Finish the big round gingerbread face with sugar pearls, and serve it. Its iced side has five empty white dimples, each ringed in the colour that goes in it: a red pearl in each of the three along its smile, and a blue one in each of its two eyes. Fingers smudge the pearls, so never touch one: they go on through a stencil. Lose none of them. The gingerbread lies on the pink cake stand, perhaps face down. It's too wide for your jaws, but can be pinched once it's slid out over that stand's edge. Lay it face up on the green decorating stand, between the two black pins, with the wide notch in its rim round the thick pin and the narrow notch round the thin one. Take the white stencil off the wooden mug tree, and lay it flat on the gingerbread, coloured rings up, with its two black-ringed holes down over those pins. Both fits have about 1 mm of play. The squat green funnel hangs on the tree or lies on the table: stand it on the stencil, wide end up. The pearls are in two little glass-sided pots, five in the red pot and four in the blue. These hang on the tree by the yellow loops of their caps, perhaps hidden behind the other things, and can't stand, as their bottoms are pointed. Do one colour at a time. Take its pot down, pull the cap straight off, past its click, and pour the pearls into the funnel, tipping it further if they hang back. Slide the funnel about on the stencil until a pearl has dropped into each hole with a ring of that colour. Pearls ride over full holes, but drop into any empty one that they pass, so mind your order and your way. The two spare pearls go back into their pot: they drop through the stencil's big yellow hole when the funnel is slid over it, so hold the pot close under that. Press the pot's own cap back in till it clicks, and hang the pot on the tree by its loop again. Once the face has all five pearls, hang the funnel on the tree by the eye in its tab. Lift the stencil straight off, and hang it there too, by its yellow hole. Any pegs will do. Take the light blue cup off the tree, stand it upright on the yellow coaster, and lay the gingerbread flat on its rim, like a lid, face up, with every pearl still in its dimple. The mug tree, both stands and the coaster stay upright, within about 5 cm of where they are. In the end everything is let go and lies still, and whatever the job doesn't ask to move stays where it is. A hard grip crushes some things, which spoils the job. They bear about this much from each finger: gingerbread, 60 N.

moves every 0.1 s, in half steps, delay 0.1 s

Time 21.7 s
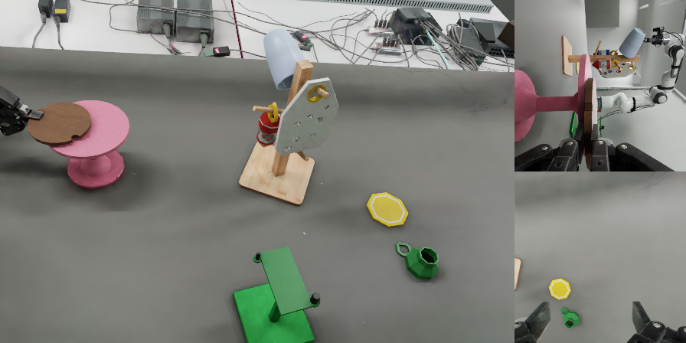C549 R661584437494600500600506500085e676528319 L410661411599500485500400500008e373587336

R471512478498498512500 L500472502
R441524456495494524500 L494444503498500502492
R416532435494492533500 L490418503
R394540414495488542500 L520410488476498515492
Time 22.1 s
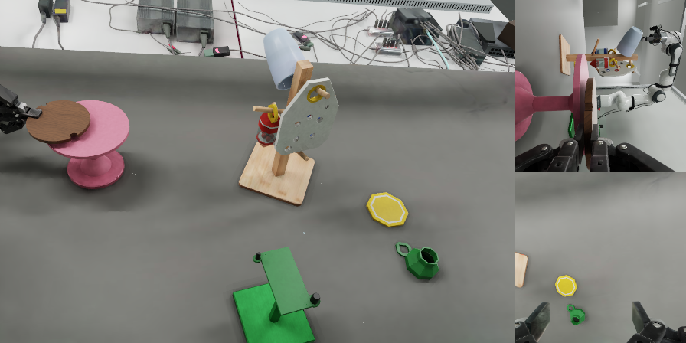C549 R657586435488599497599512500085e676528318 L410658411599499484499400499008e373586336

R384542398494488546500 L550408472456496527492
R379544389494488548500 L585420455441494537492
R380544387494488550500 L609436440434494544492
R380546387496488550495 L620448431431494548492
